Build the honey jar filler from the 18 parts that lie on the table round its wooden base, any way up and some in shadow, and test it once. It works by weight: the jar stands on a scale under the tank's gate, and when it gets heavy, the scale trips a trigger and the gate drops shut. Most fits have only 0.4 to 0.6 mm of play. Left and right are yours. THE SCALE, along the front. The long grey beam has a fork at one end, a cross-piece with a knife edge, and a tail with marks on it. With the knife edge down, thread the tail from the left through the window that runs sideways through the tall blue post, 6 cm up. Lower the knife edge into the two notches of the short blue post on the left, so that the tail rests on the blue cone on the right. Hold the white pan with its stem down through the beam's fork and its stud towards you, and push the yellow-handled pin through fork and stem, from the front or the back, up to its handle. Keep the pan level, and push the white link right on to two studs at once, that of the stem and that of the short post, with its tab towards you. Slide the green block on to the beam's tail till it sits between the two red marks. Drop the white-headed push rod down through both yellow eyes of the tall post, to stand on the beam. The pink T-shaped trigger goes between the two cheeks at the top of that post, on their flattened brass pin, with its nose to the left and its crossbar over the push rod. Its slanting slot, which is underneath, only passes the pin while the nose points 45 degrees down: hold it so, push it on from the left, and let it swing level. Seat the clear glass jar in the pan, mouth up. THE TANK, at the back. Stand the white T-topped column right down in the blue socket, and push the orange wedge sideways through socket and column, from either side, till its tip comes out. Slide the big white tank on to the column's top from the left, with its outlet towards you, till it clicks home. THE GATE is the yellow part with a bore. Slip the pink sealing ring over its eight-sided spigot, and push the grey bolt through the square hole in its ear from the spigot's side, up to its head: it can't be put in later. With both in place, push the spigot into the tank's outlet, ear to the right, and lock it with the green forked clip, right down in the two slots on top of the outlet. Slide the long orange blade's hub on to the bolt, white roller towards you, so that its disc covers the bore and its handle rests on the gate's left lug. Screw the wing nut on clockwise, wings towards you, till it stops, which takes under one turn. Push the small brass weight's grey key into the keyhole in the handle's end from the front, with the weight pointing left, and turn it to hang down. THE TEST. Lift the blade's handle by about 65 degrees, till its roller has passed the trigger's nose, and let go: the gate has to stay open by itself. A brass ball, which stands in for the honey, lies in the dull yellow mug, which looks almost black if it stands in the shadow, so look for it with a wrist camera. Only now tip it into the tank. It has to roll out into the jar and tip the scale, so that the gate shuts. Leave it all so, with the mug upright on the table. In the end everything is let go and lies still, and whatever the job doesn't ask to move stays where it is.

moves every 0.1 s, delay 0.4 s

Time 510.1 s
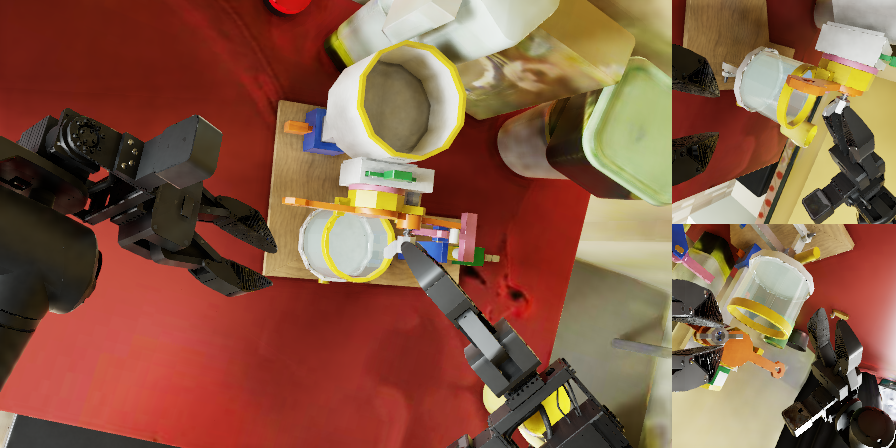C569 R584668246440523576459409496018e674628130 L556692238585535460475460412035e470659186

R502502502501500519490
R501501502501500519490
R501501502501499519490
R502502502501499519490
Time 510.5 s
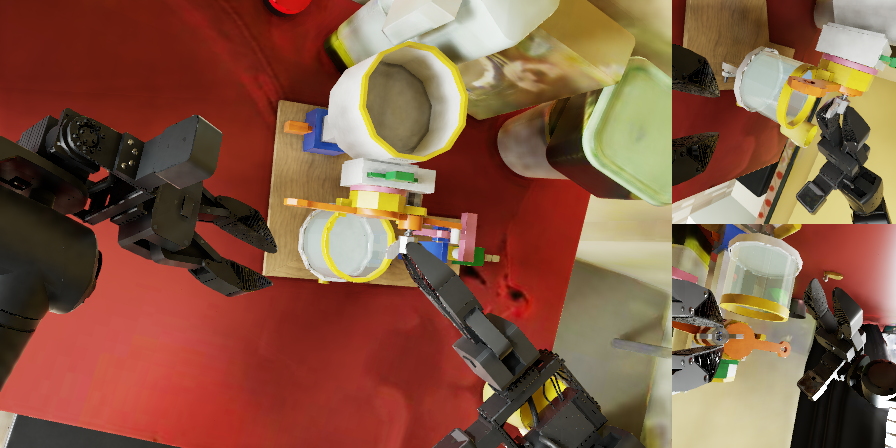C569 R584668246435503576488401494018e671632130 L556692238585535460475460412035e470659186

R502502502500500510490
R501503501
hold
hold
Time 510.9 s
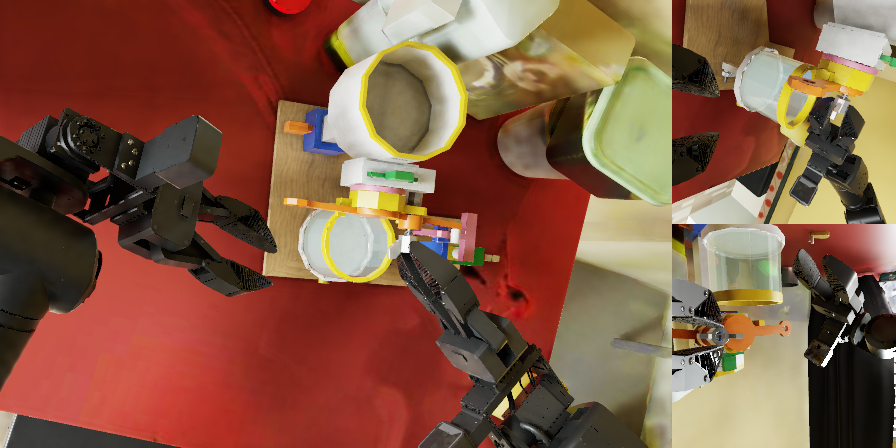C569 R584667246435484574516402492018e668637132 L556692238585535460475460412035e470659186

hold
hold
R501500501500501500514
R501500501500501500509
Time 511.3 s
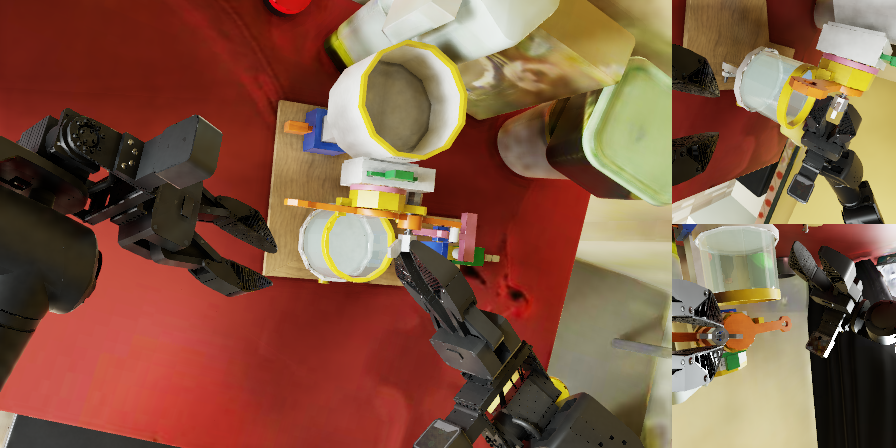C569 R584668246435483574518402493018e666639132 L556692238585535460475460412035e470659186

R501500500500500500507
hold
hold
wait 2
R502500498500499495506
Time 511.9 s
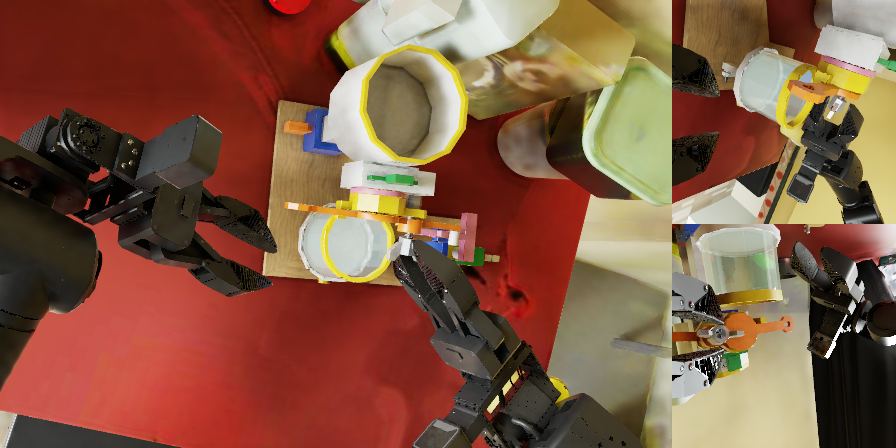C569 R585668246436483575518402493025e667639132 L556692238585535460475460412035e470659186

R503500497500499491506
R503499496500499490505
R500498497500499494500
R500498498500499491515
R499499499499498486515
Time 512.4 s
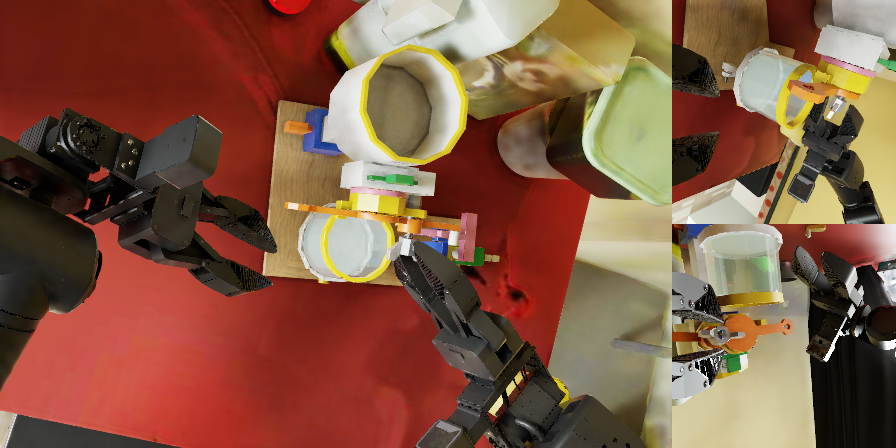C569 R586669246435487575511401493029e668637132 L556692238585535460475460412035e470659186

R499497499499497483526
R498495500499498483519
R499495500499498484513
R498495499499497484505
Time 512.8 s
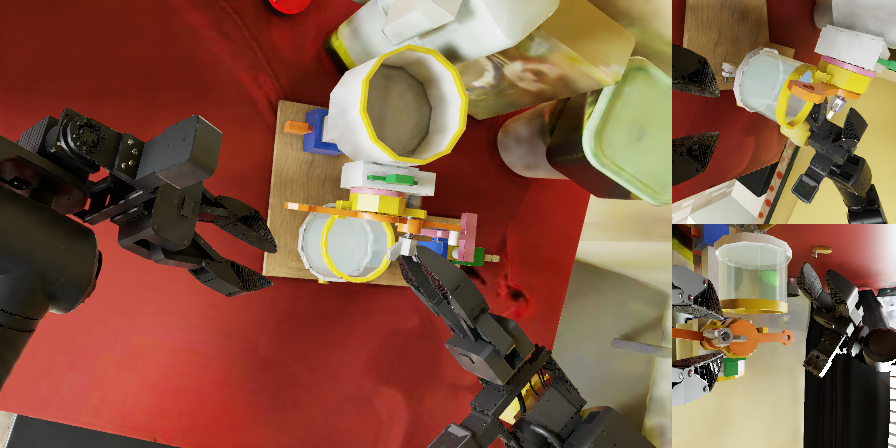C569 R586669245432501573493400495044e671632130 L556692238585535460475460412035e470659186

R499496500499498484500
R498495500499498484500
R497496499499497484500
R498496500499497483500
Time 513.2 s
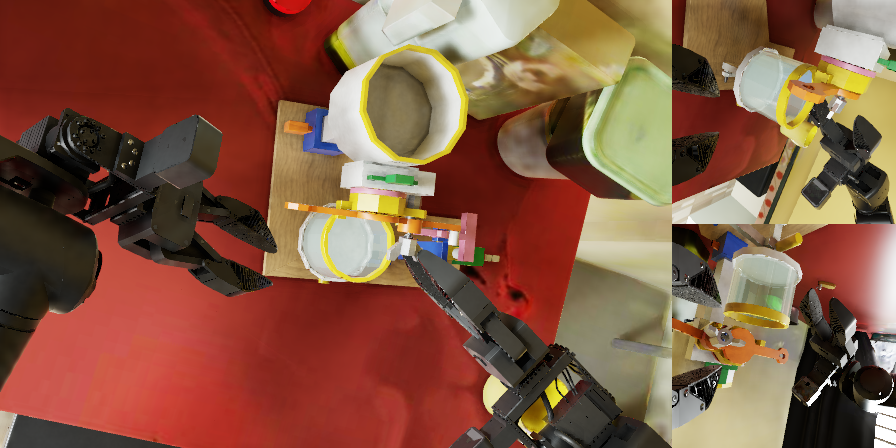C569 R586669245432518571472404497060e674627130 L556692238585535460475460412035e470659186

R498496500498498483500
R497495500498498484500
R496495500499498484500
R495495500499498484500
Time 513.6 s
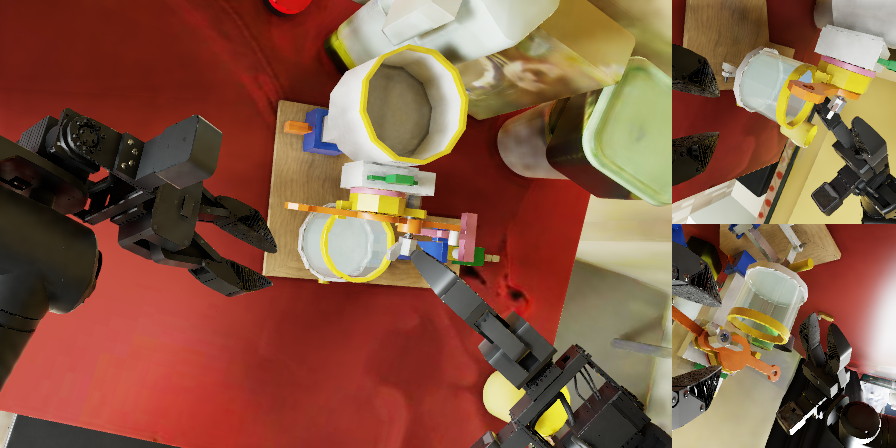C569 R586670244436536568450413499060e675623132 L556692238585535460475460412035e470659186

R495496499498498484500
R495497499497498484500
R494497499497498484500
R493498498497498484500
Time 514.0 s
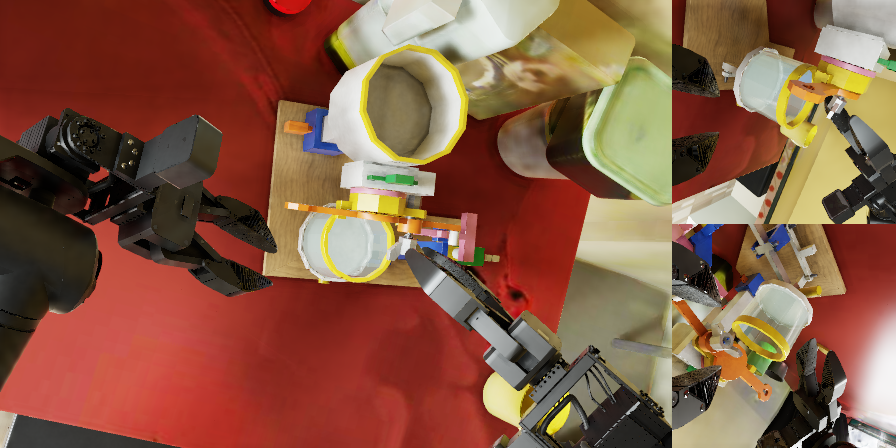C569 R587669245447553566430428501060e675620136 L556692238585535460475460412035e470659186

R494500497496498484500
R494502497496498484500
R495502498496498484500
R495503497496498484500
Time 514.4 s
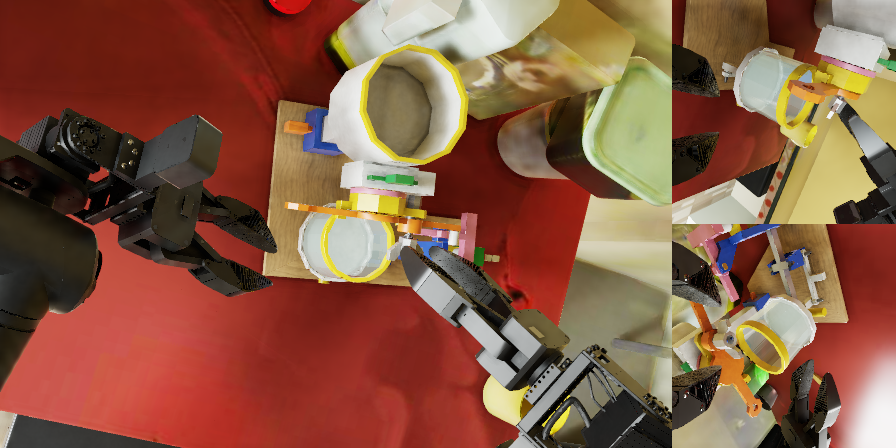C569 R587668245462568563414449504060e673618146 L556692238585535460475460412035e470659186

R496503499497499488494
R496504499498499493494
R498506499498499495495
R498507498498499495500
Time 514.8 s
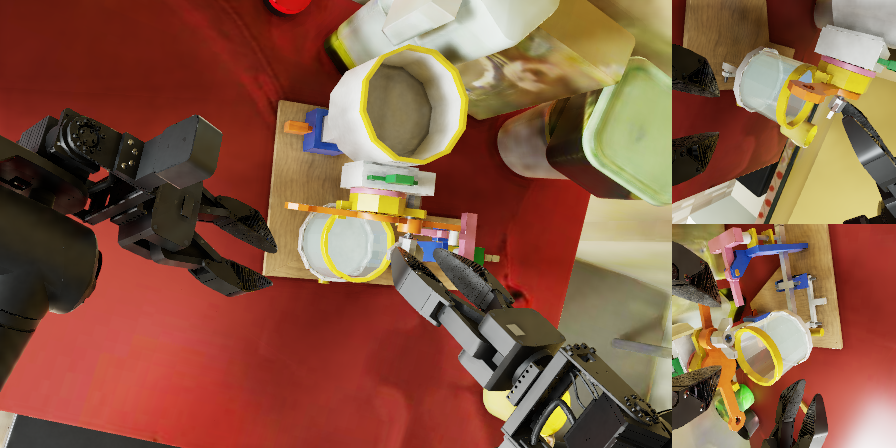C569 R586668245477577559405468505060e670617154 L556692238585535460475460412035e470659186

R497507498498500495500
R497507498498500495500
R497506499498499495500
R498505499498499496500
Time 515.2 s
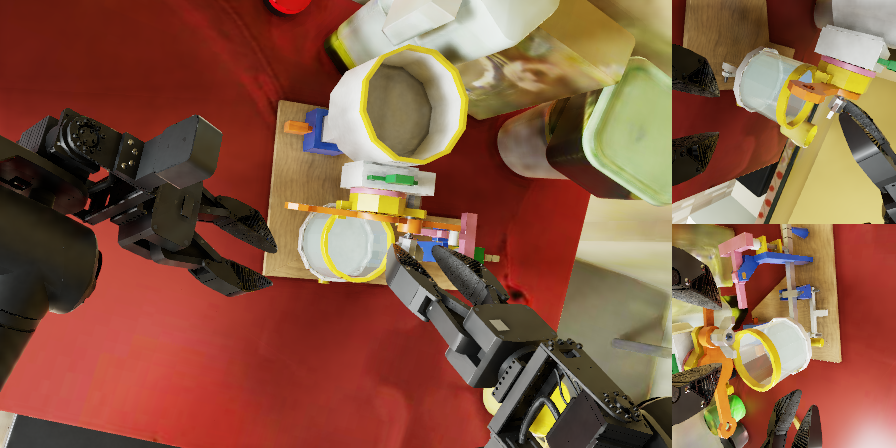C569 R586668245483580558403476505054e666616159 L556692238585535460475460412035e470659186

R498504498
R499504497
R499505497
R499505497
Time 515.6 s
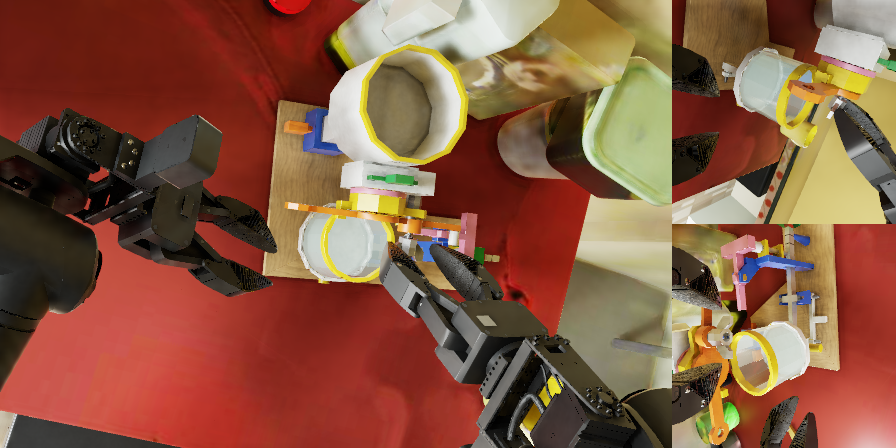C569 R586669246488582557402482506054e664615163 L556692238585535460475460412035e470659186

R499505497
R499503498
R499502499
hold
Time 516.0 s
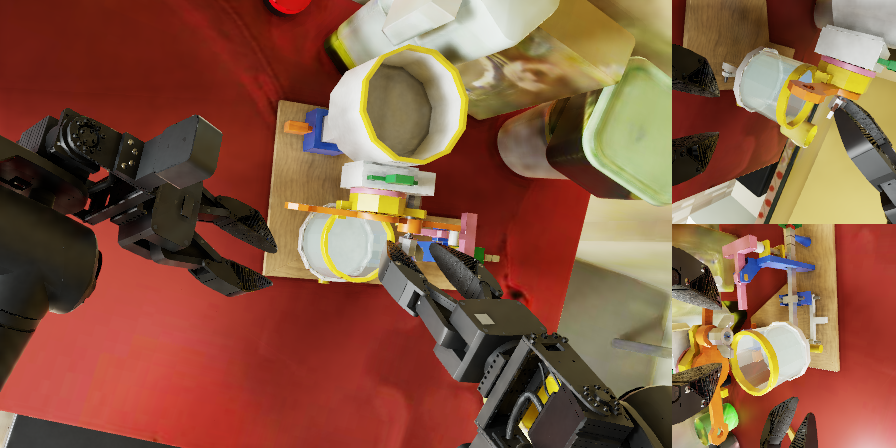C569 R585670245488582556402482505054e664615163 L556692238585535460475460412035e470659186

hold
hold
hold
R500500499501500501500
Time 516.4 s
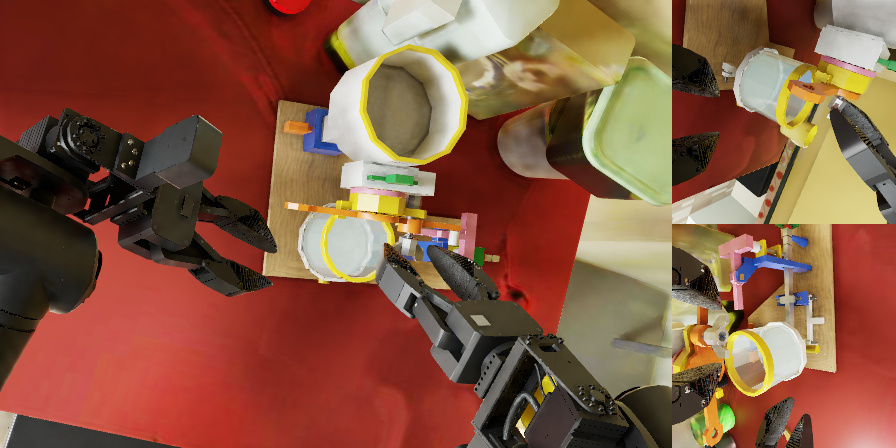C569 R585670245488582556402483505054e664615163 L556692238585535460475460412035e470659186

R500501498
R500502497501500502500
R500501498
R500501497
R499500498501500502500
R500500499501500501460
R501500499501501501460
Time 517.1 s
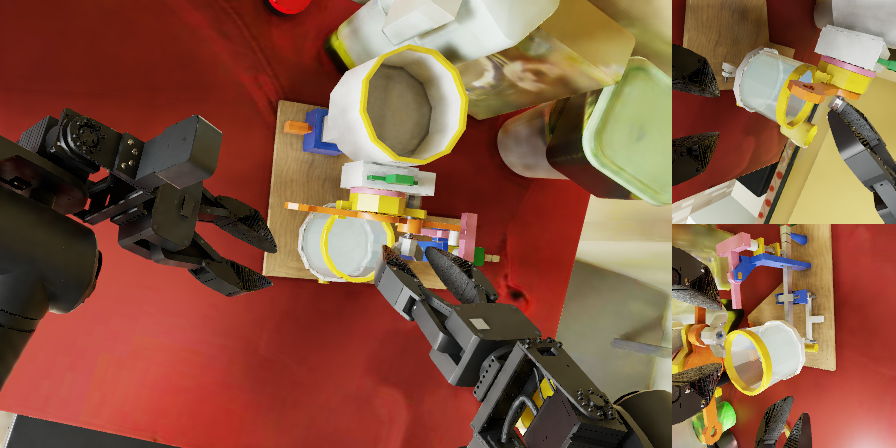C569 R585671244487581557402481505054e665616162 L556692238585535460475460412035e470659186

R500499500500501501460
R501500500500500500460
R501499501500500500460
R500499501500500500460
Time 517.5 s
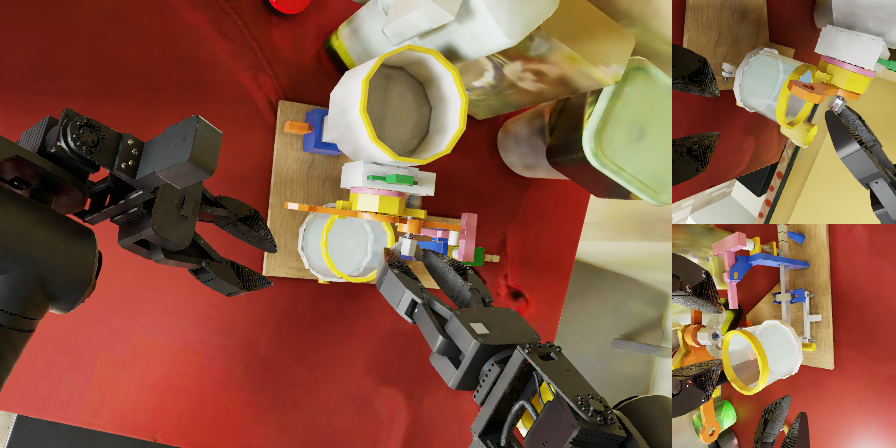C569 R585671244486581557402480505043e665616161 L556692238585535460475460412035e470659186

R500499501501500509490
R499498502502499517490
R503499501501499519490
R502499501501499520490
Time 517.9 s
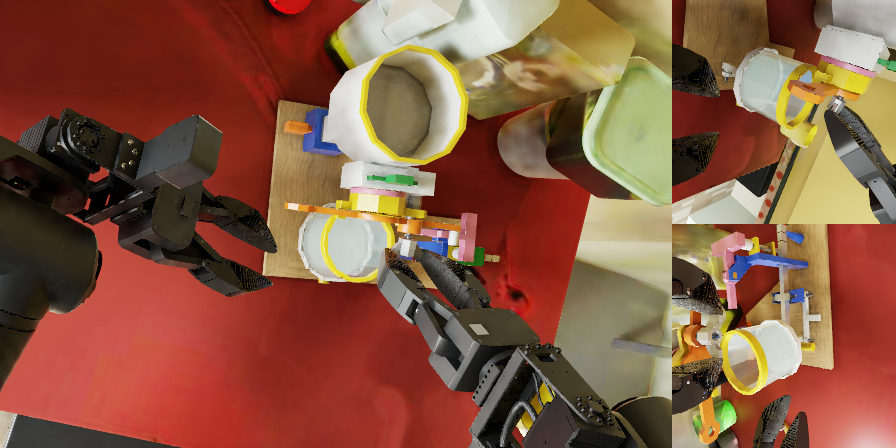C569 R585671244486581557402480505043e666617159 L556692238585535460475460412035e470659186

R502499501501500520490
R503500501501500519490
R502500502501499520490
R503500502501499520490
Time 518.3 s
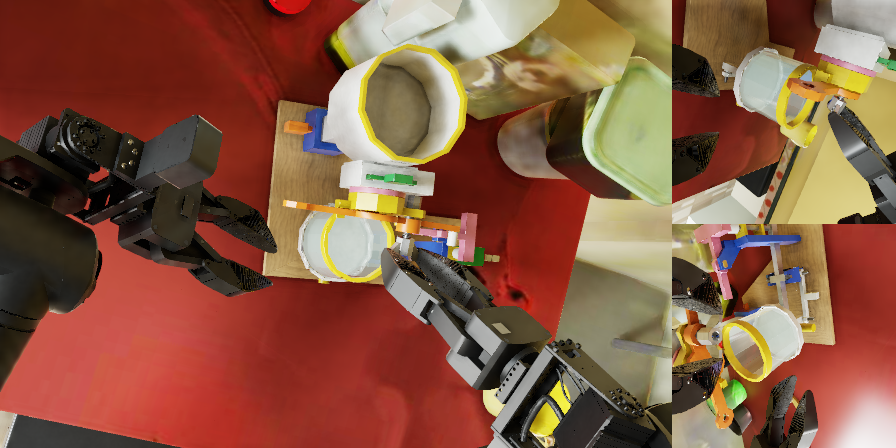C569 R583671244464573558411454501043e671618151 L556692238585535460475460412035e470659186

R504500502501500519490
R503500501501500519490
R502500501501499520490
R503501501501499520490
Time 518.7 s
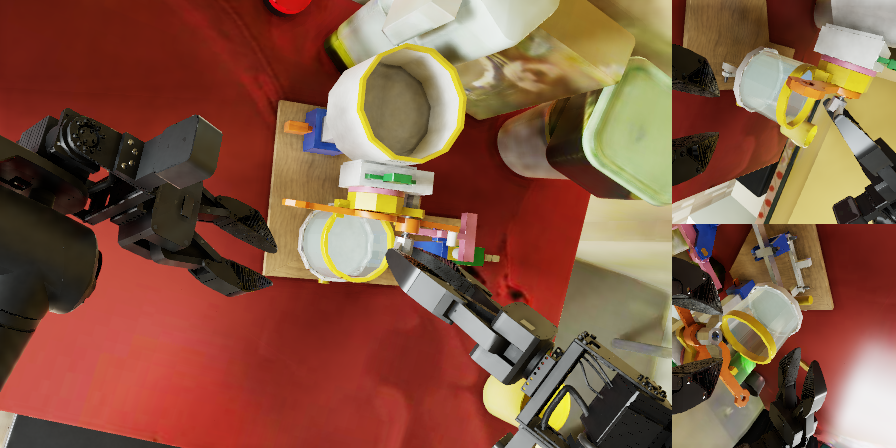C569 R583670244441556558430428498043e674620141 L556692238585535460475460412035e470659186

R503501502501500519490
R502501502500500519490
R500500501500499520490
R501501502501499520490
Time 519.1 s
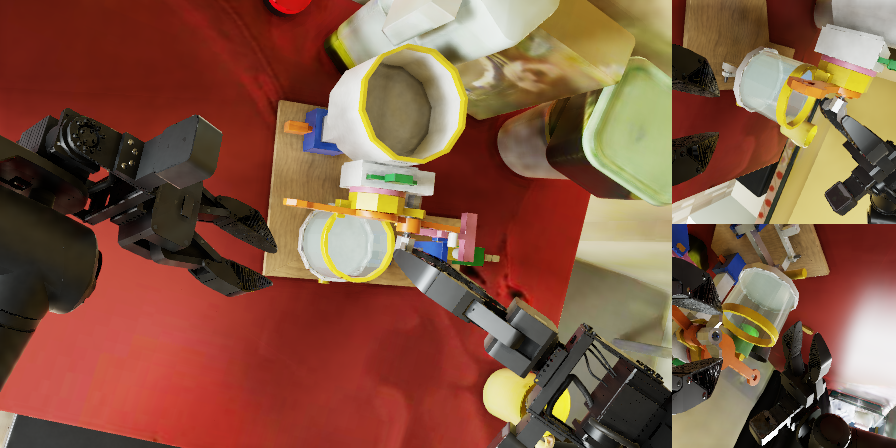C569 R583669244427538558451413496043e674622138 L556692238585535460475460412035e470659186

R501503501501499512490
R500504500500500505490
R499502500
R498502500
